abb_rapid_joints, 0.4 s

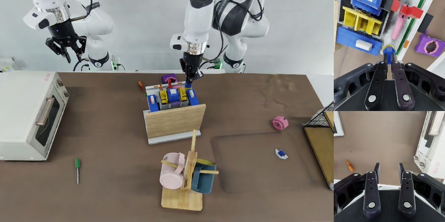R joints 2 -28 3 -121 1 94 -1, 401 -367 344, 0 0 -100, 12 -99 0, 36. L joints -12 -9 -33 -116 -4 110 21, 405 85 234, 0 0 -100, -85 -53 0, 9. Camera 1031 -35 884, -58 3 -81, 1 100 2
T_ROB_R: MoveAbsJ [1.7,-28.0,2.9,-121.2,1.3,93.9,-0.6], vmax, fine, tool0;
T_ROB_R: g_MoveTo 36.0;
T_ROB_L: MoveAbsJ [-11.9,-8.8,-32.7,-116.5,-4.4,110.3,20.7], vmax, fine, tool0;
T_ROB_L: g_MoveTo 9.3;

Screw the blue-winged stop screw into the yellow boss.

T_ROB_R: g_MoveTo 36.6;
T_ROB_L: MoveAbsJ [-16.0,-8.5,-28.8,-116.9,-4.1,111.0,75.7], vmax, fine, tool0;
T_ROB_L: g_MoveTo 0.3;
